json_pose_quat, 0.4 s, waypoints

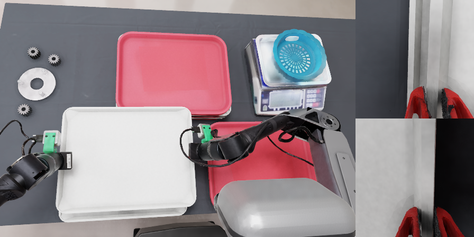R 300 30 131, 11 27 -96, -3 -96 -27, 8. L 309 467 131, 28 -1 -96, -2 -100 0, 10. Camera 183 206 1010, 27 -14 -95, -7 -99 13
{"right": {"position": [0.300, 0.030, 0.131], "rotation": [0.137, -0.989, 0.021, -0.051], "gripper": 0.008}, "left": {"position": [0.309, 0.467, 0.131], "rotation": [0.002, 0.990, -0.008, 0.139], "gripper": 0.010}}

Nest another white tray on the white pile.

{"right": {"position": [0.272, 0.045, 0.098], "gripper": 0.000}, "left": {"position": [0.283, 0.482, 0.098], "rotation": [-0.001, 0.990, -0.008, 0.139], "gripper": 0.000}}
